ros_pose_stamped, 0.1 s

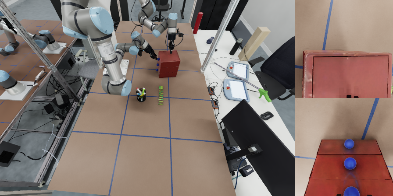R 449 -56 205, 63 10 -77, -15 99 0, 44. L 596 -14 241, 6 -42 -90, 14 -89 43, 8. Camera 431 -1133 1009, -4 58 -82, 100 6 0
right_pose: {position: {x: 0.4487, y: -0.0558, z: 0.2051}, orientation: {x: -0.071, y: 0.938, z: 0.027, w: 0.338}}
right_gripper: {position: 0.0441}
left_pose: {position: {x: 0.5961, y: -0.0138, z: 0.2411}, orientation: {x: 0.973, y: 0.077, z: 0.015, w: 0.218}}
left_gripper: {position: 0.0083}

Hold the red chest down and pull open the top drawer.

right_pose: {position: {x: 0.4537, y: -0.0558, z: 0.1960}, orientation: {x: -0.071, y: 0.938, z: 0.026, w: 0.338}}
right_gripper: {position: 0.0437}
left_pose: {position: {x: 0.5961, y: -0.0119, z: 0.2371}, orientation: {x: 0.973, y: 0.078, z: 0.013, w: 0.217}}
left_gripper: {position: 0.0076}
